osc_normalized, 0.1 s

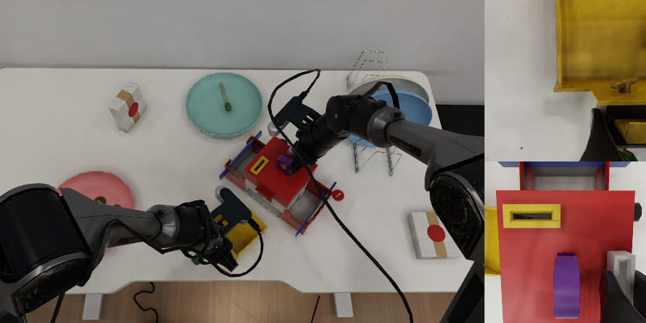R 368 -137 141, 15 19 -97, 78 -63 0, 15. L 199 42 67, 12 -7 -99, -72 -69 -3, 34. Camera -2 1 854, 44 -2 -90, -1 -100 2

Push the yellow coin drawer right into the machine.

[0.000, 0.000, 0.000, 0.000, 0.000, 0.000, 1.00, 0.001, 0.004, 0.001, 0.003, -0.002, -0.001, 0.92]
